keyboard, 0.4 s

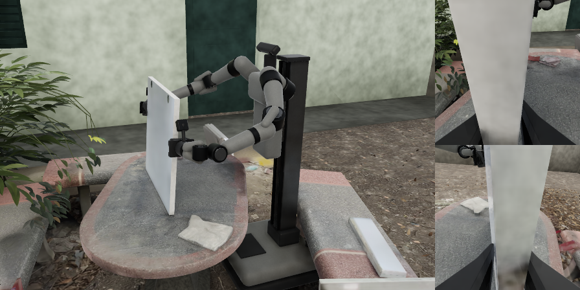R -340 532 1915, 17 11 -98, -98 -10 -18, 26. L -178 536 1480, -48 13 87, 88 9 47, 25. Camera 839, 0 34 94, 100 0 0

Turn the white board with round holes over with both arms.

R> r17 x26 L> r17 x25
